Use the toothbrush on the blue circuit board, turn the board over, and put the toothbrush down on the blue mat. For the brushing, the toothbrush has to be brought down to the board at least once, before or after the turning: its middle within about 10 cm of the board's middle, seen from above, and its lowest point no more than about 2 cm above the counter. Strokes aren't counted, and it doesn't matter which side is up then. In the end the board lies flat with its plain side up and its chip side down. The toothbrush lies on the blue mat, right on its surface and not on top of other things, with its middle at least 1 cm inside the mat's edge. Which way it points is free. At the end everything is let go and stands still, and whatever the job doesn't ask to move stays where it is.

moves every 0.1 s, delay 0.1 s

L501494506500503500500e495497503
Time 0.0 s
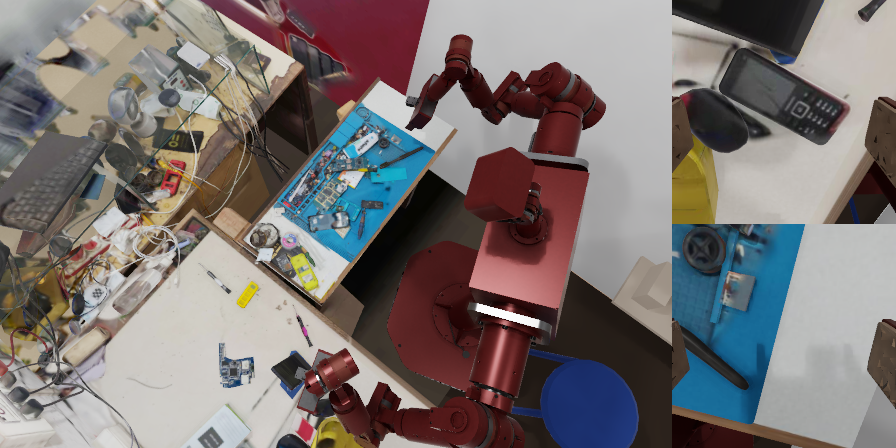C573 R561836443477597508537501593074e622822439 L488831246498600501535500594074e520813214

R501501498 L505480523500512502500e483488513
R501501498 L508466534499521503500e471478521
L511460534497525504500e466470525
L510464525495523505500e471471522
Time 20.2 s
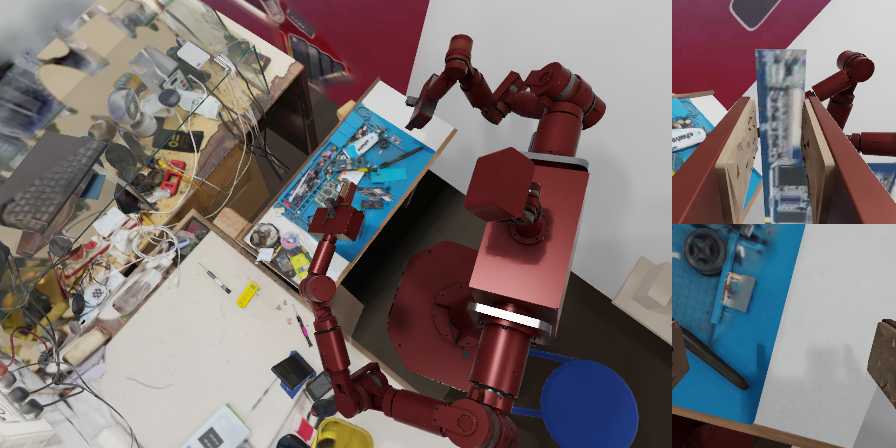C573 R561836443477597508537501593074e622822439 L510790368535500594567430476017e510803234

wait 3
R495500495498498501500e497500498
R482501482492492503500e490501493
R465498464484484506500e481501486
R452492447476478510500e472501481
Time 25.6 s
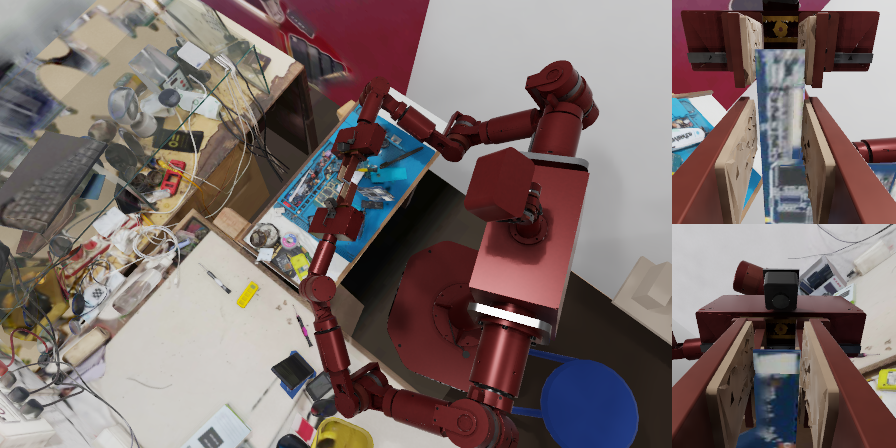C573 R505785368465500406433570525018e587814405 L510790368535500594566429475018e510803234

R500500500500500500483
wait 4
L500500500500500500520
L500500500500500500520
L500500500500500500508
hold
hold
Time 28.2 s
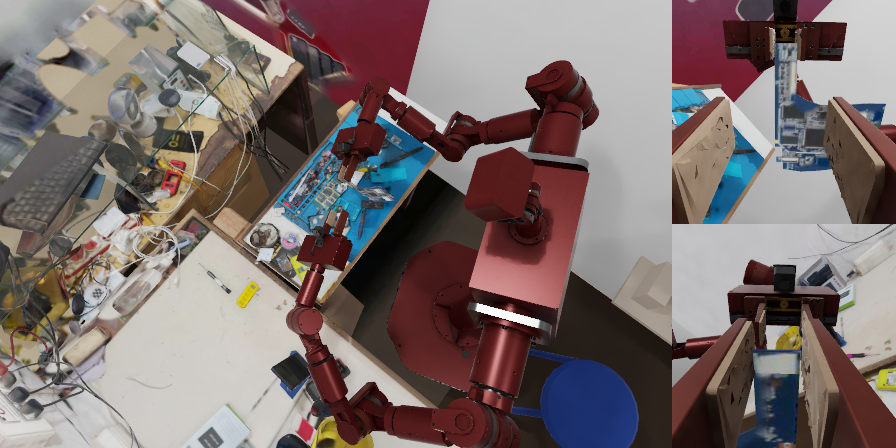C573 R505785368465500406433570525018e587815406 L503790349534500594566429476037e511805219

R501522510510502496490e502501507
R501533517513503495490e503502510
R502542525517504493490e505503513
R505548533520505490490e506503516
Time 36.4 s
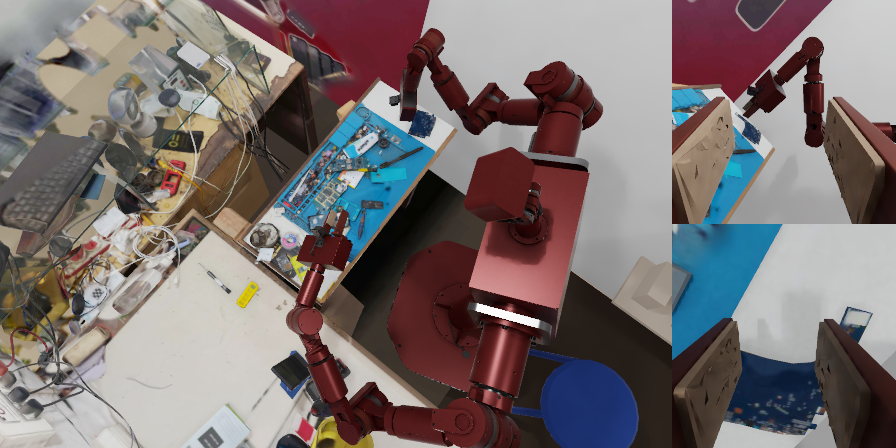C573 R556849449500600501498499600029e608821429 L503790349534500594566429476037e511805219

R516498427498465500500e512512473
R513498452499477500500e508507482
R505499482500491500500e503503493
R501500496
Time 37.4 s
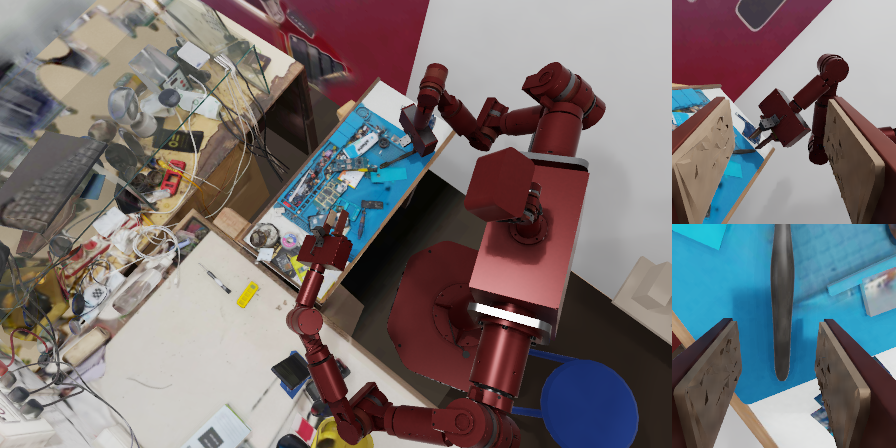C573 R561849422500600500455500589029e612826419 L503790349534500594566429476037e511805219

R496509498
R498505499
R499505499
R499507499
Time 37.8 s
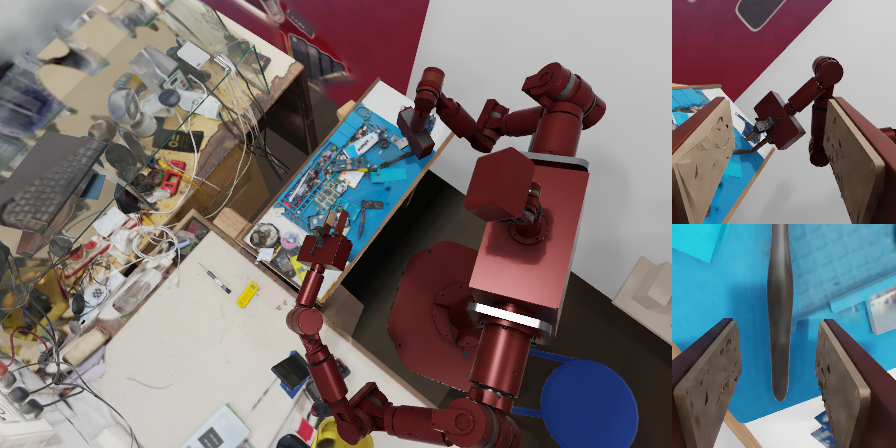C573 R560853422500600500454500589029e613827417 L503790349534500594566429476037e511805219

R499507500
R499506500
R499506499
R499505499
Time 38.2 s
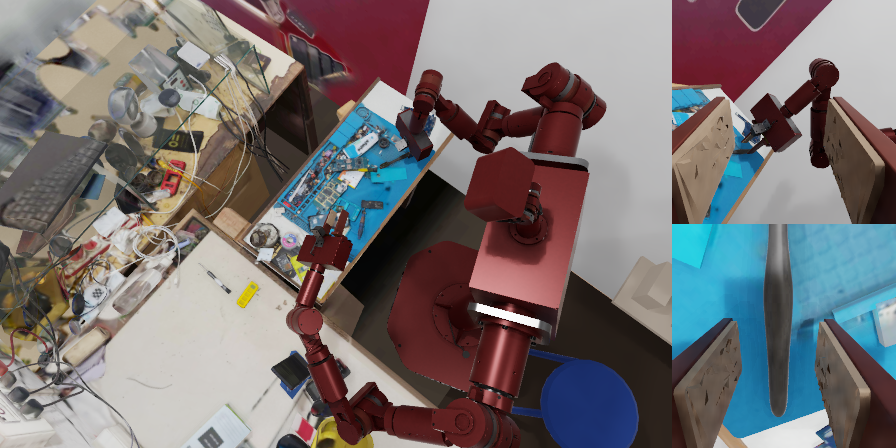C573 R559855422500600500454500589029e615827417 L503790349534500594566429476037e511805219

R499505500
R499504500
R499503500
R500503500
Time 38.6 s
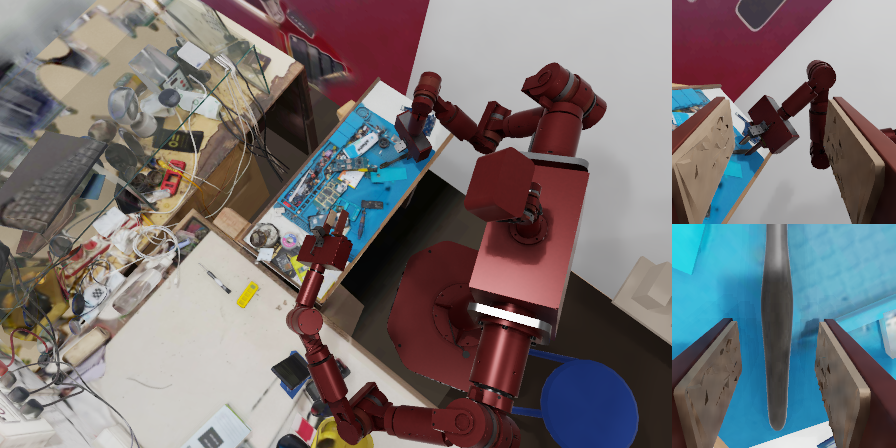C573 R559857422500600500454500589029e616827416 L503790349534500594566429476037e511805219

R500503499
R499503499
R499502500
R500502500
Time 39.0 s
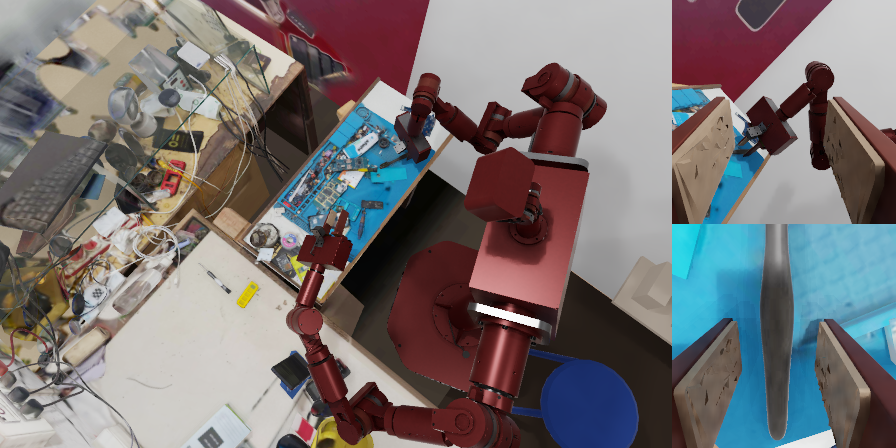C573 R559858421500600500454500589029e616828416 L503790349534500594566429476037e511805219

R500502500
R500502500
R500502500
R500503500
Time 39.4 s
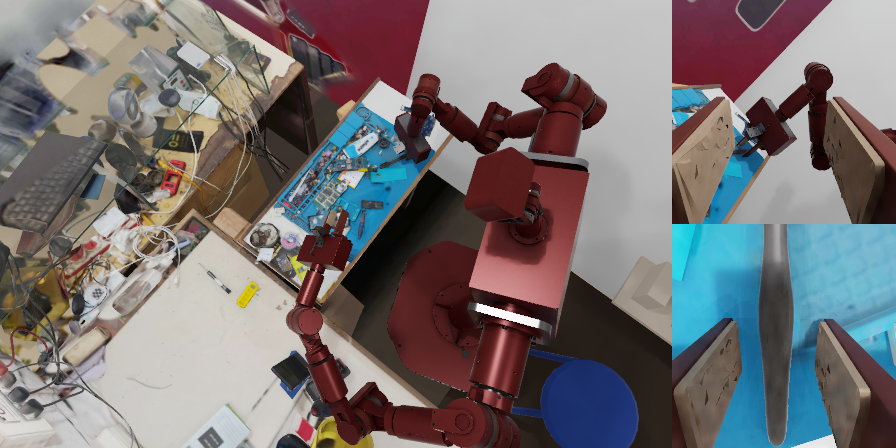C573 R559859421500600500454500589029e617828416 L503790349534500594566429476037e511805219

R500503500
R501502500
R500502500
R500502500
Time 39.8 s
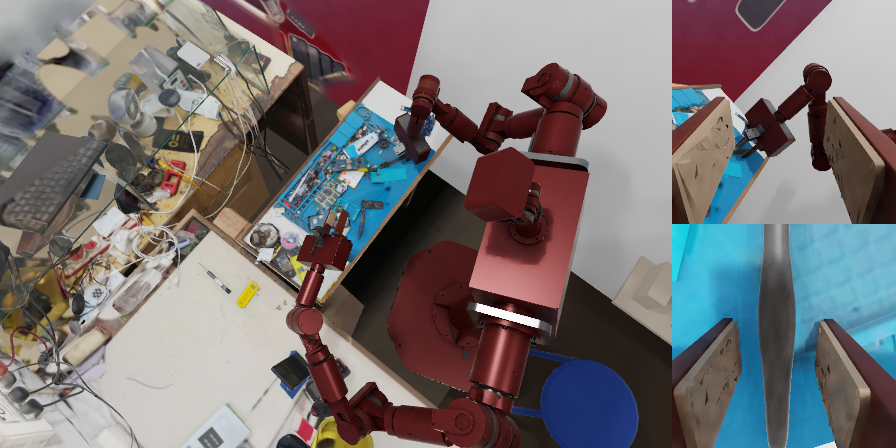C573 R559860421500600500454500589029e617828415 L503790349534500594566429476037e511805219

R500502500
hold
hold
hold
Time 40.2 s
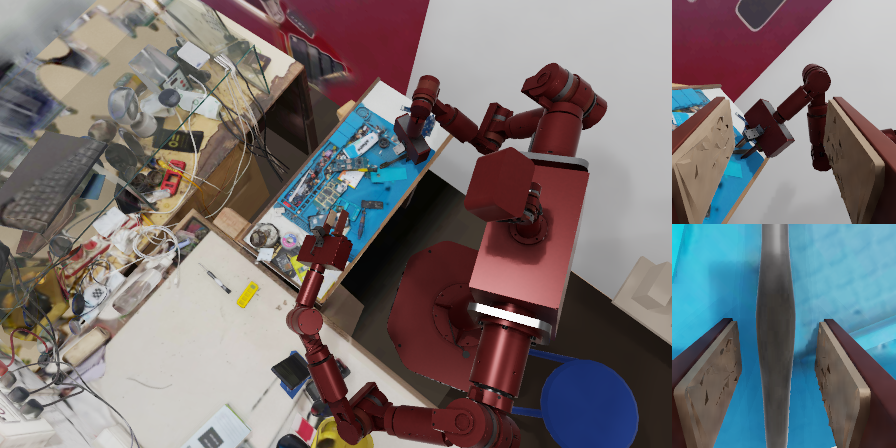C573 R559861421500600500454500589029e618828415 L503790349534500594566429476037e511805219

hold
R500500500500501500471
R500500500500501500471
R500500500500500500490
R500500500499500500490
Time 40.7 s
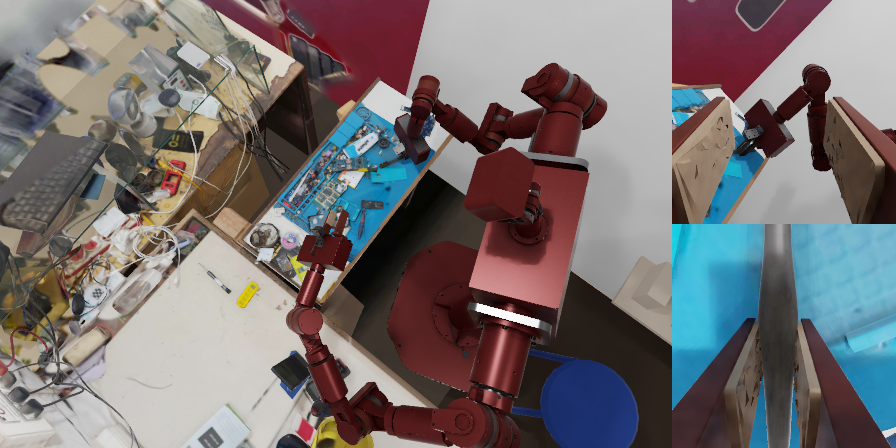C573 R559861422500600500455500589011e617828415 L503790349534500594566429476037e511805219

R500500500500500500490
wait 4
R500494500
R500488500
R500492500
R500492500
R500488500
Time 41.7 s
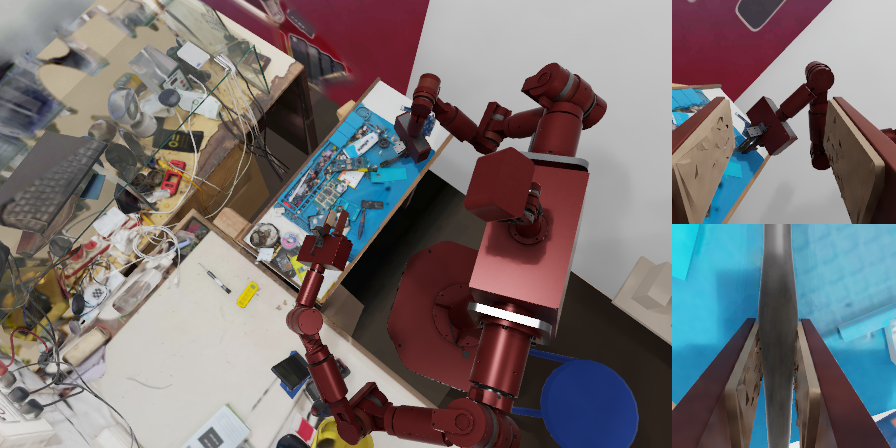C573 R559858421500600500455500589011e616827416 L503790349534500594566429476037e511805219

R499486500
R499486500
R500493500
hold
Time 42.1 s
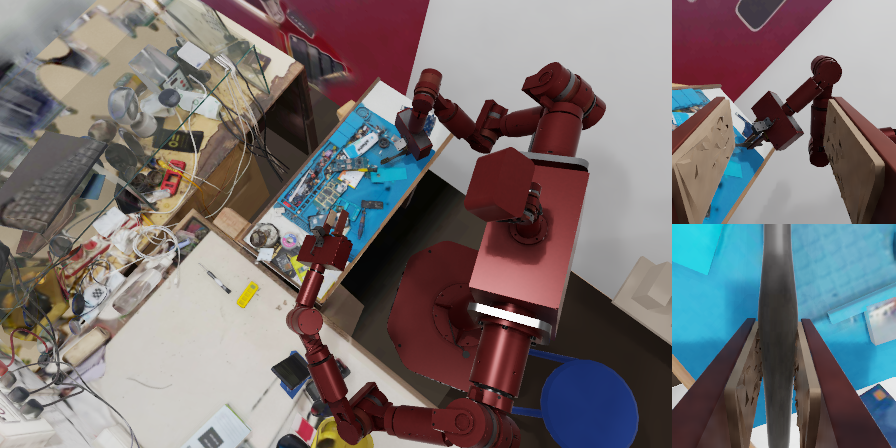C573 R559853421500600500455500589011e613826417 L503790349534500594566429476037e511805219

hold
hold
R502499503499503501490e502500499
R508498511499510502490e507502495
R517498520499518502490e512503492
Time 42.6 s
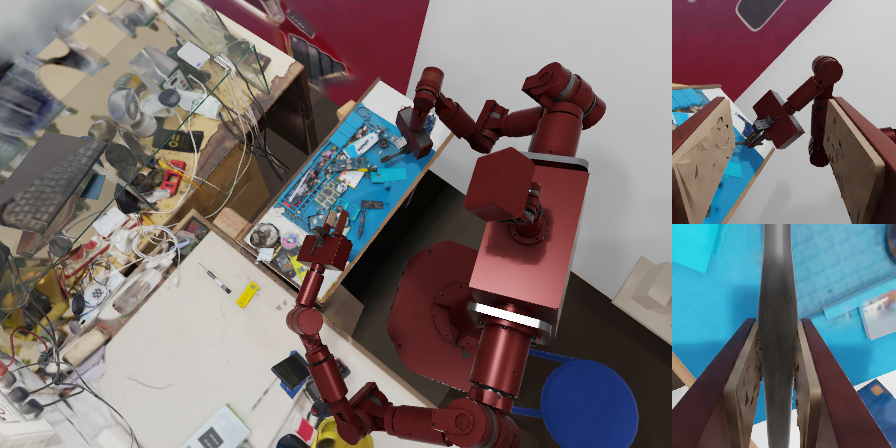C573 R559852423499600500458500591011e614827416 L503790349534500594566429476037e511805219

R529500529498525501490e517504490
R539502534499530500490e520504488
R547503534500532499490e522504488
R549503530500529498490e520503490
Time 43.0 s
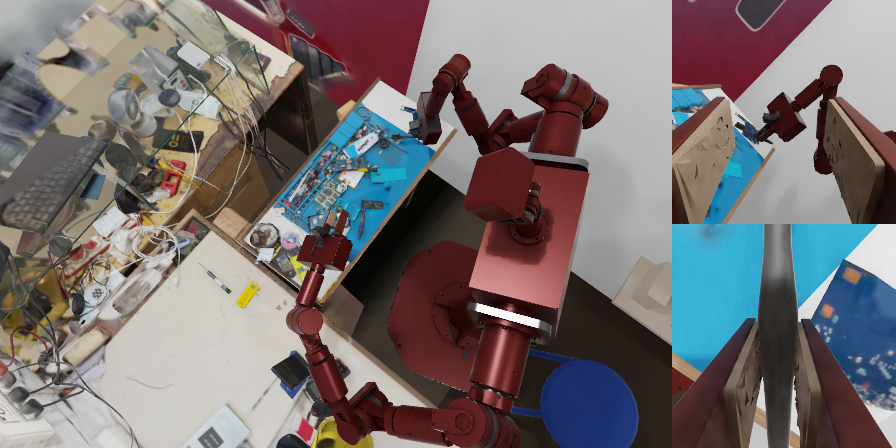C573 R573852436497600499496501600011e620828412 L503790349534500594566429476037e511805219

R544503524500523497490e516502492
R528502513500514498490e510501495
R511501504500505499490e505501498
R502501501
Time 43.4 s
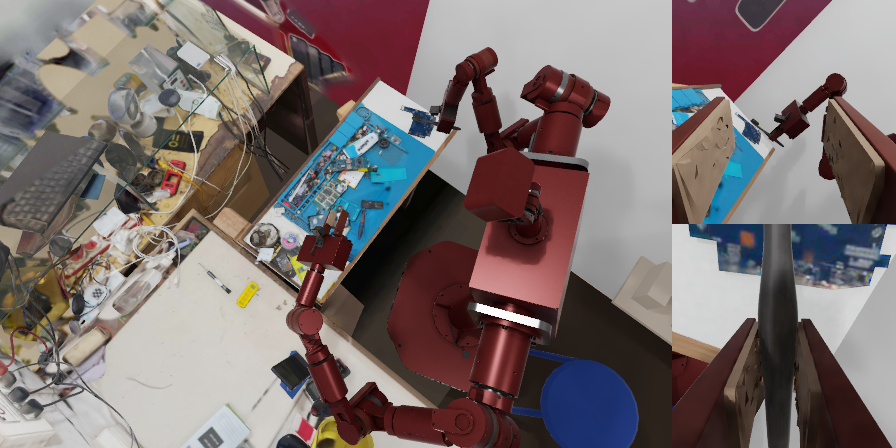C573 R588853445500600500525500597011e626829410 L503790349534500594566429476037e511805219

hold
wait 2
R500506499
R500512499
R500513500
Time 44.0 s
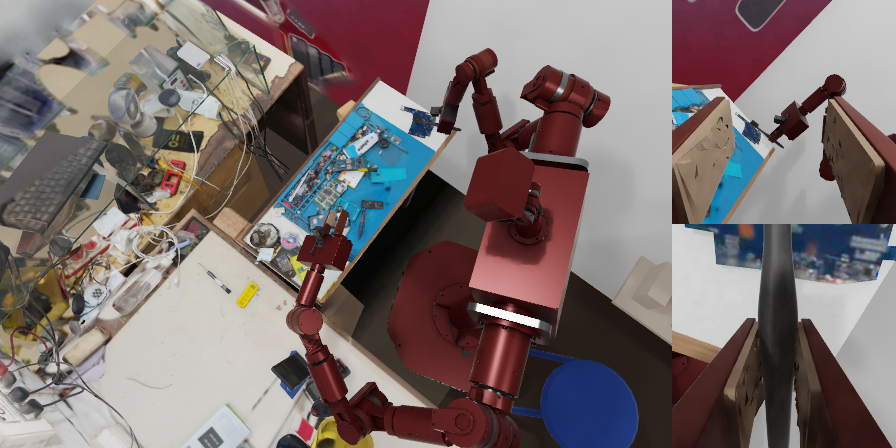C573 R588855444500600499526501597011e627829408 L503790349534500594566429476037e511805219

R501513500501501500490
R501512499
R494506501
R488501503e495500509
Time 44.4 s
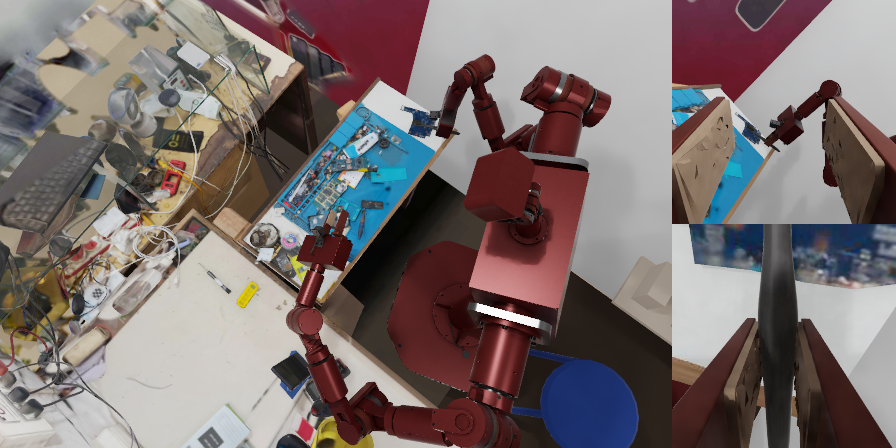C573 R588860444500600500526500597011e630830405 L503790349534500594566429476037e511805219

R487500504e494499510
R487500504
R488500503
R500500500
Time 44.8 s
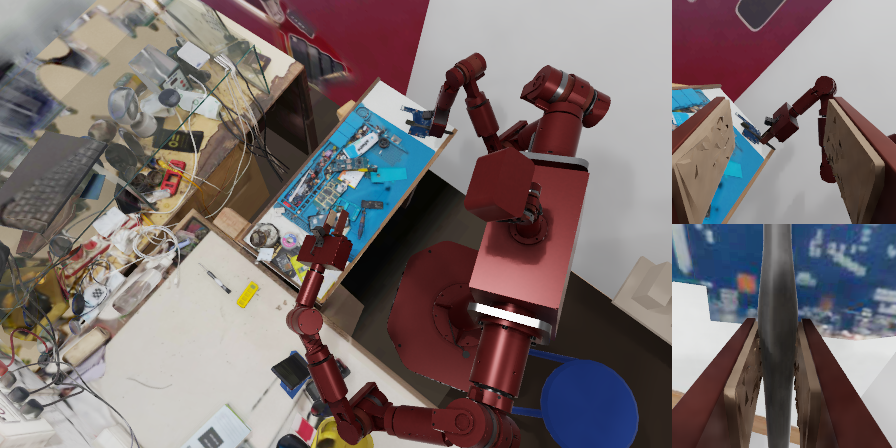C573 R583860445500600499526500597011e627829407 L503790349534500594566429476037e511805219

R510499498
R512500497
R510501497
R510500497
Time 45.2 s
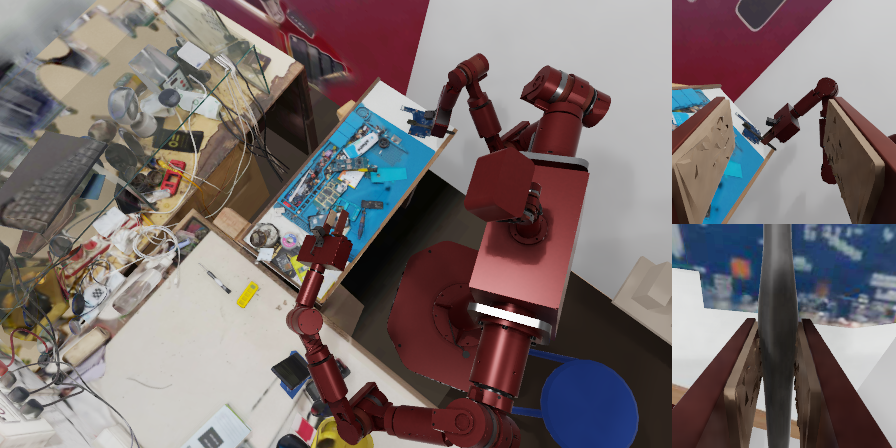C573 R585860445500600501526499596011e629830407 L503790349534500594566429476037e511805219

R509500498e512501503
R504494499e506500508
R501488500
R500486500
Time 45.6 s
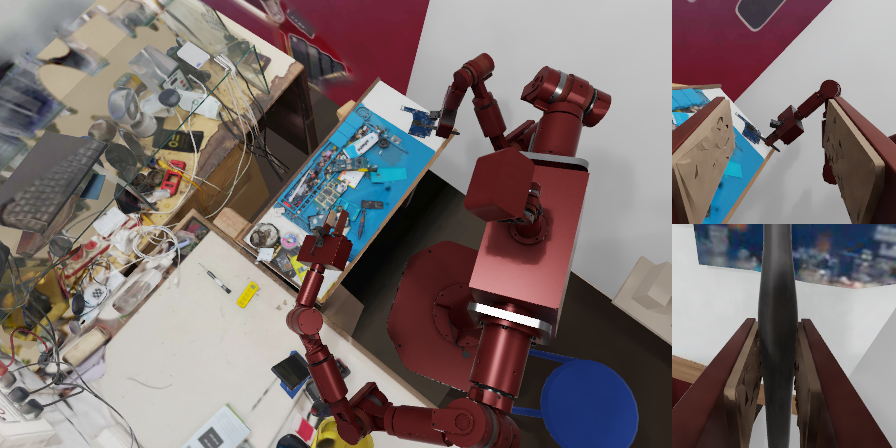C573 R588858444500600500526500596011e632830408 L503790349534500594566429476037e511805219

R500486500
R499487501
R500491501
R500496500
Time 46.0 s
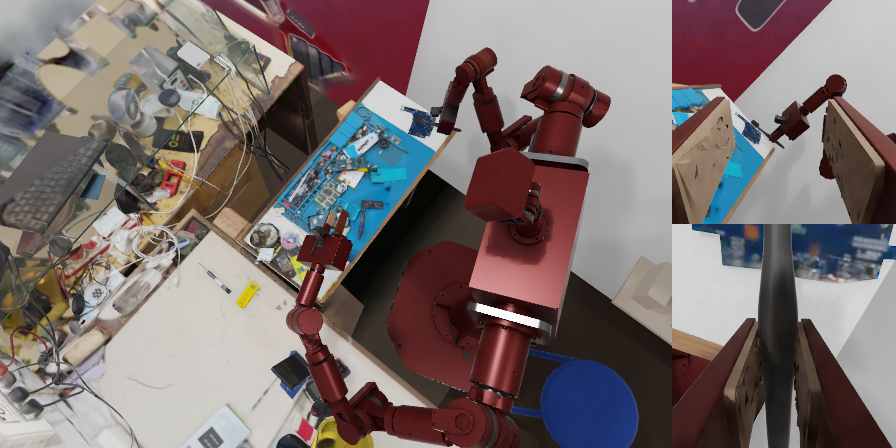C573 R588853444500600500527500596011e629829412 L503790349534500594566429476037e511805219

Re503500505
Re503500505
hold
hold
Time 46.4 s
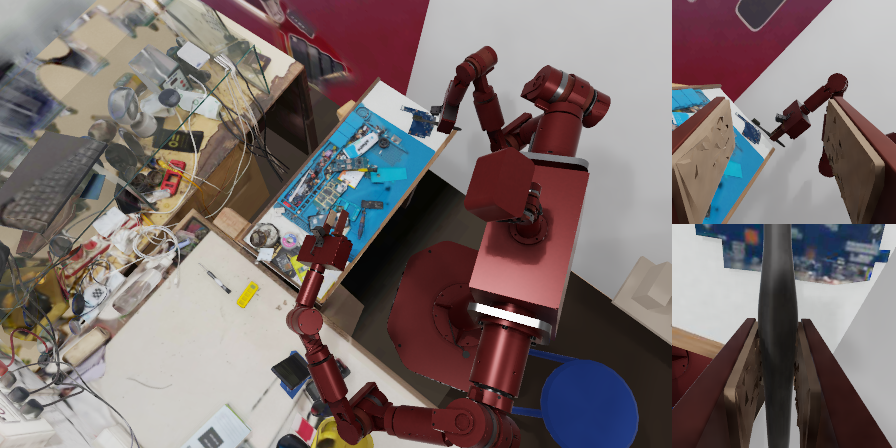C573 R588852444499600501526500596011e629829413 L503790349534500594566429476037e511805219

hold
R491502493499498500490e495500497
R468506474498495500490e481500488
R445507455498491500490e467498478
R435504444499487500490e459495473
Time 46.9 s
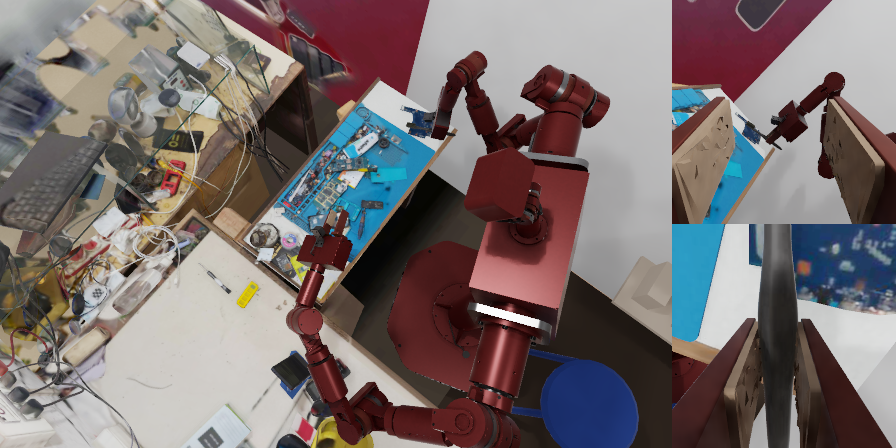C573 R579854436501600498521502598011e624829410 L503790349534500594566429476037e511805219

R443499448501488501490e464493475
R463497465502492501490e477495484
R486498486501496500490e491498494
R497499498
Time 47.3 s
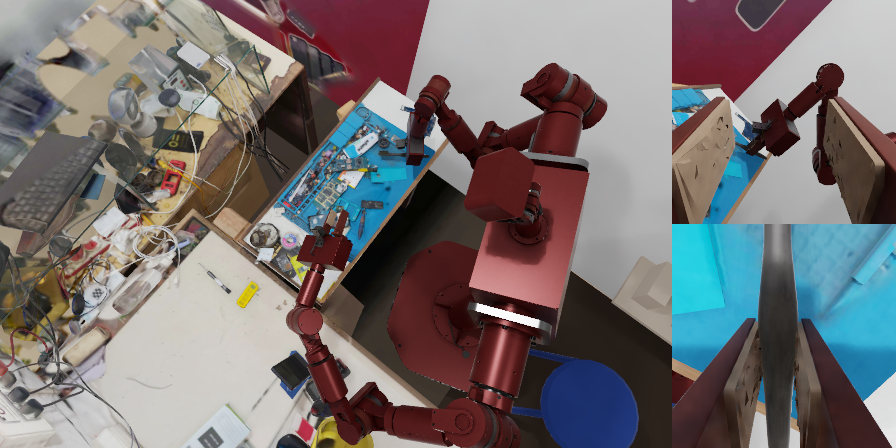C573 R560854418500600499506501600011e612827401 L503790349534500594566429476037e511805219

hold
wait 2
R500503500
R500506500
R501506500
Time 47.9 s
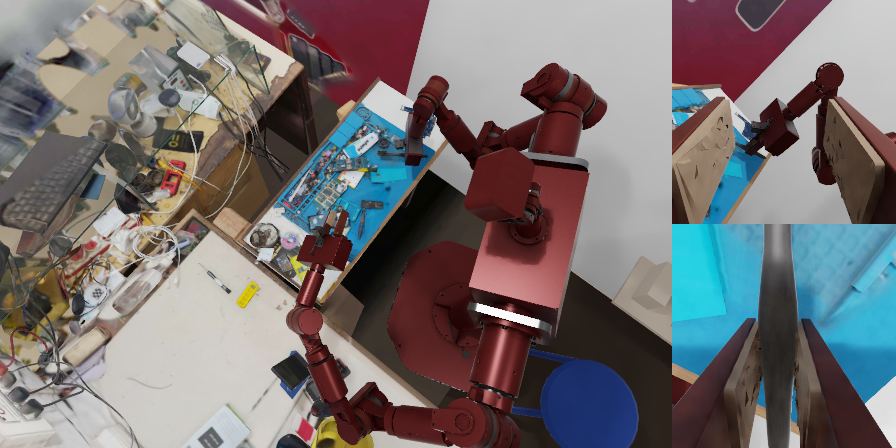C573 R559854418500600500506500600011e611827401 L503790349534500594566429476037e511805219

R501505500
R500505500500501501490
R500505500
R500504500
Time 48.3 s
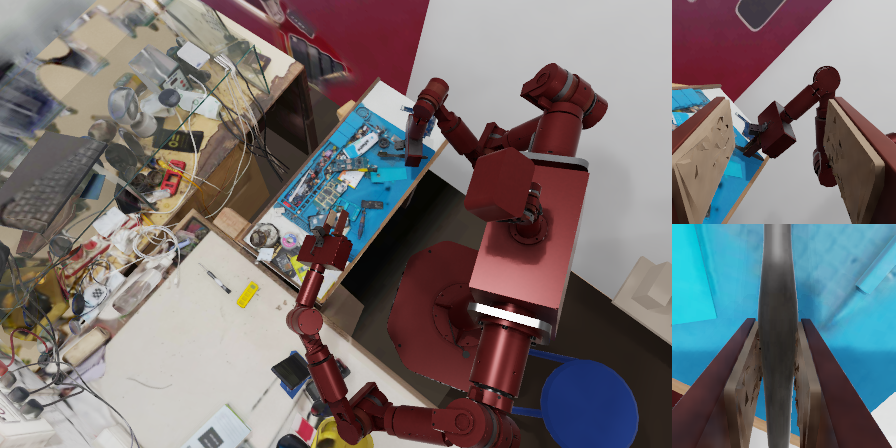C573 R559857418500600500507500600011e613827400 L503790349534500594566429476037e511805219

R500503500
R500503500
R500503500
R500503500
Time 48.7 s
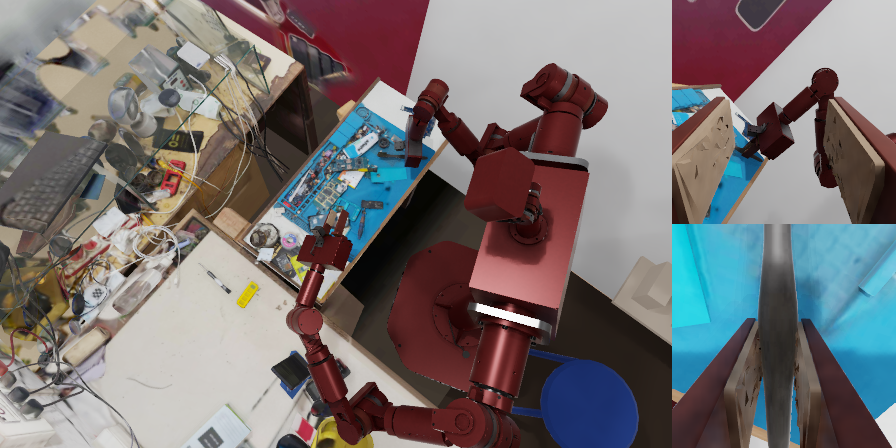C573 R559858418500600500507500600011e614828400 L503790349534500594566429476037e511805219

R501503500
hold
R500501500
R500502500
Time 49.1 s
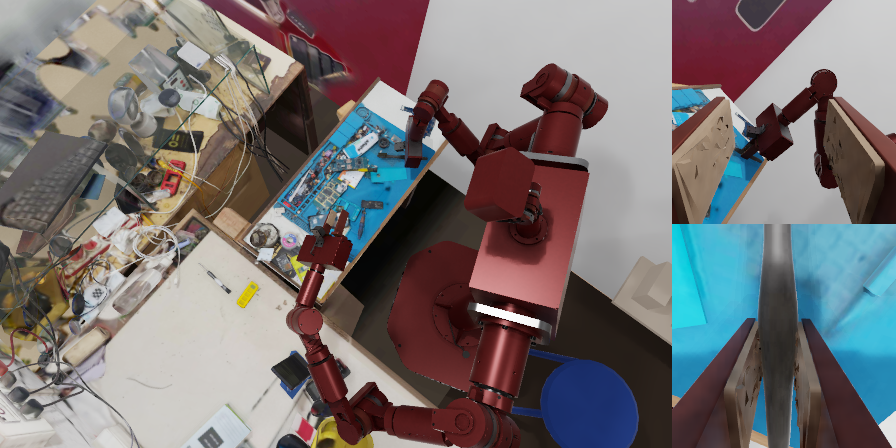C573 R560859418500600500507500600011e615828399 L503790349534500594566429476037e511805219

R500503500
R500503500
R500502500
R500502500
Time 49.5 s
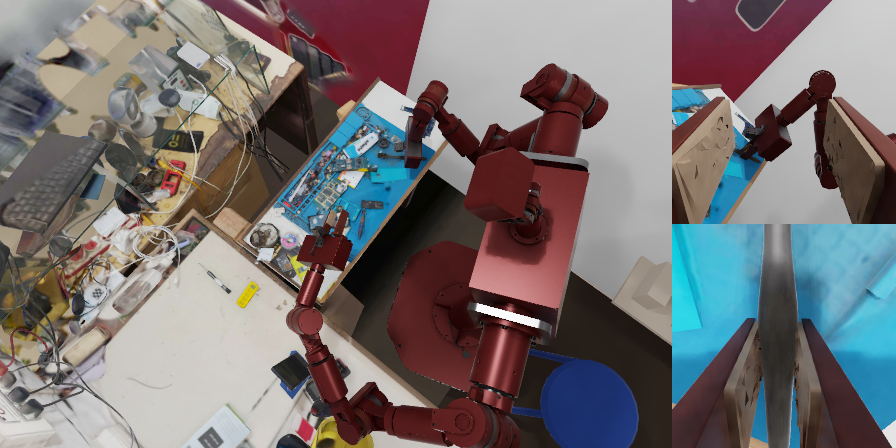C573 R560860418500600500507500600011e615828399 L503790349534500594566429476037e511805219

R500502500
R500502500
hold
hold
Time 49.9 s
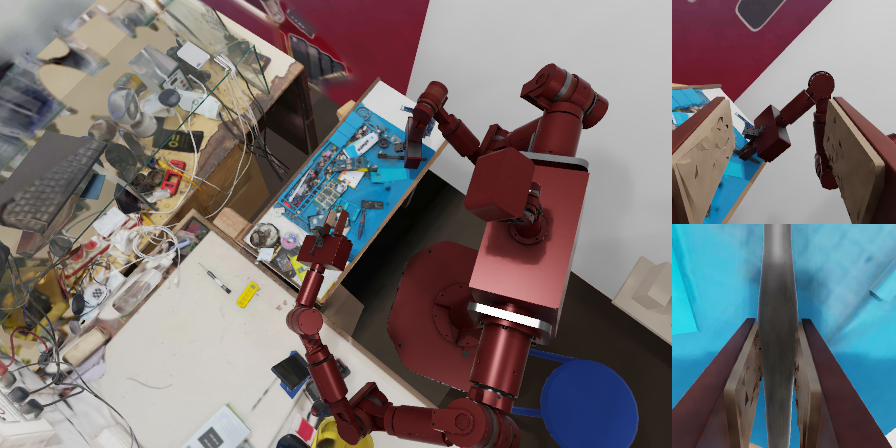C573 R559861418500600500507500600011e616828399 L503790349534500594566429476037e511805219

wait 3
R500501500500500500514
R500501500500500500514
hold
hold
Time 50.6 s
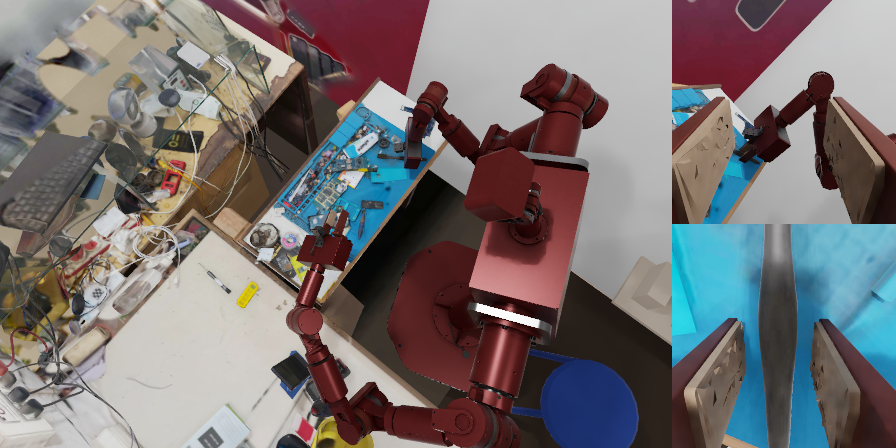C573 R559861418500600500507500600025e616828399 L503790349534500594566429476037e511805219

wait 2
R500494500
R500488500
R500491500
R500491500
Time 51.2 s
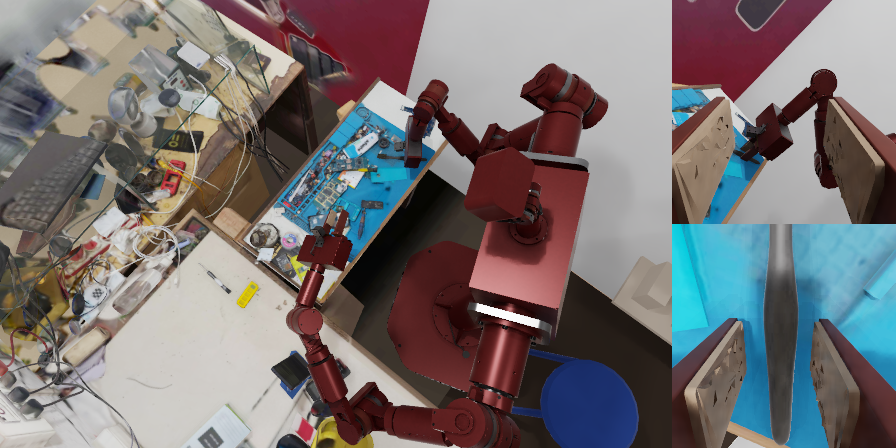C573 R559858418499600500507500600025e614828400 L503790349534500594566429476037e511805219

R500488500
R500487500
R499486500
R499488500
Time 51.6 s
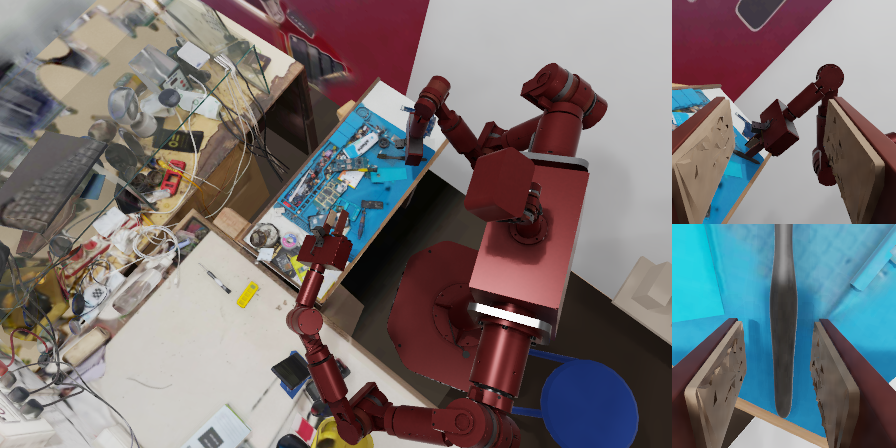C573 R559853418499600500508500600025e611827401 L503790349534500594566429476037e511805219

R500488500
R500486500
R499486501
R499486501
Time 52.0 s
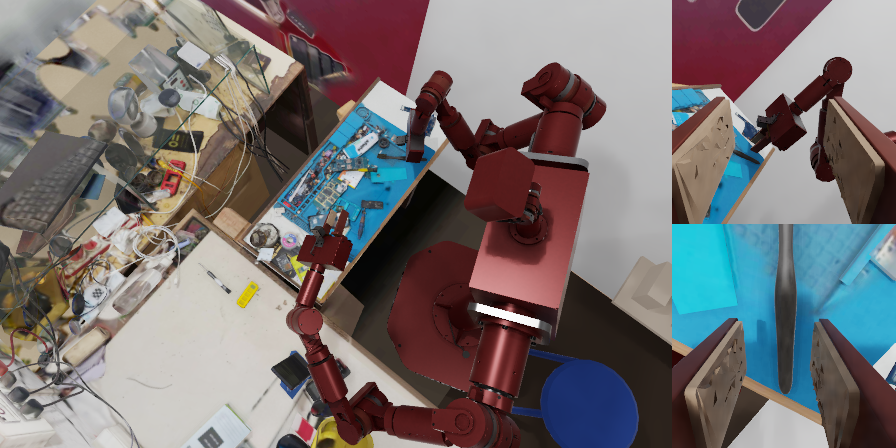C573 R559848418499600499508501600025e607825402 L503790349534500594566429476037e511805219

R500486500
R500489500e490496498
R500495500e494498495
hold
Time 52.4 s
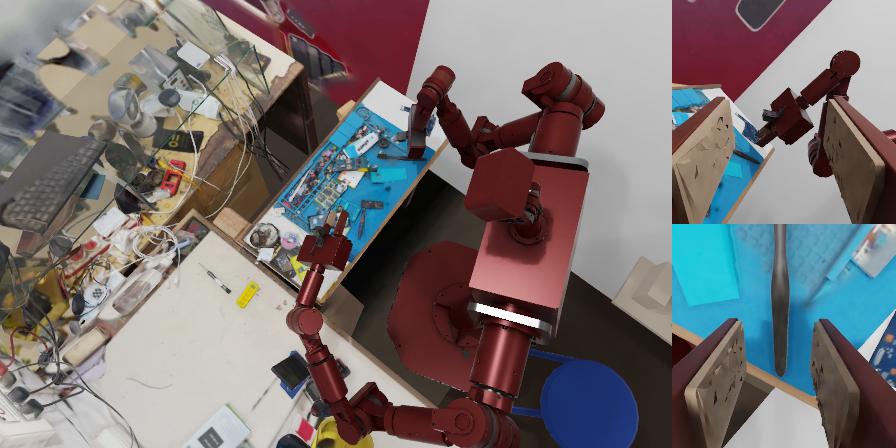C573 R559843418499600500507500600025e604824404 L503790349534500594566429476037e511805219

hold
hold
hold
hold
